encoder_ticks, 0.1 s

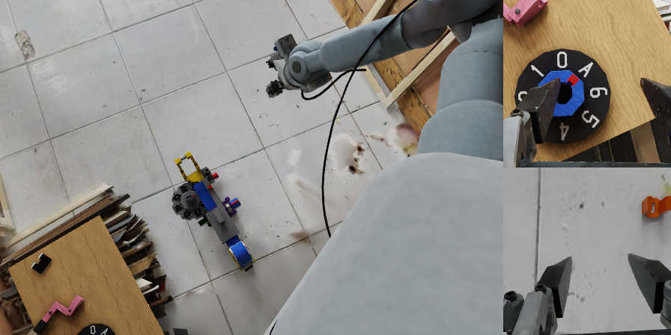R joints -12 23 -70 79 121 -12 25, 427 -487 97, 31 -10 -94, -40 -92 -3, 52. L joints 28 -11 57 -98 -55 8 9, 349 320 148, 38 -38 -85, -68 -73 2, 68. Camera 124 44 1181, 19 -26 -95, -80 -60 0
1914,2313,1254,2951,3425,1910,2331,52,2366,1922,2702,928,1420,2141,2151,68

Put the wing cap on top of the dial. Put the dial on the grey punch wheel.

1896,2344,1245,2794,3409,1873,2220,52,2353,1950,2694,946,1406,2175,2165,69
